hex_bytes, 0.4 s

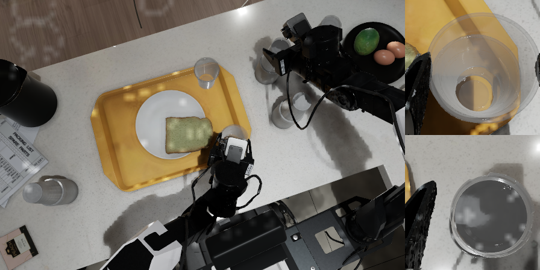R 189 692 340, -36 63 69, 89 0 46, 68. L 78 741 116, 20 52 83, 97 0 -23, 65. Camera 865, 0 99 17, 100 0 0

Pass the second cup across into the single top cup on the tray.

7D480881B7F68057FB6A97C77FA82C7F87FD7F6191
